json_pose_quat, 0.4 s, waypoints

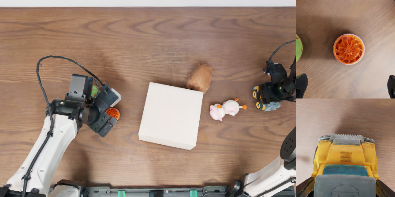R 328 -391 59, 11 5 -99, 16 -99 -3, 56. L 257 174 87, 23 -23 -95, -69 -73 1, 88. Camera 34 34 879, 33 -1 -94, -1 -100 1
{"right": {"position": [0.328, -0.391, 0.059], "rotation": [0.018, -0.995, -0.077, -0.059], "gripper": 0.056}, "left": {"position": [0.257, 0.174, 0.087], "rotation": [0.065, 0.917, -0.363, 0.152], "gripper": 0.088}}

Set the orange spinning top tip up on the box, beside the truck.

{"right": {"position": [0.338, -0.391, 0.079], "rotation": [0.008, -0.992, -0.087, -0.087], "gripper": 0.015}}
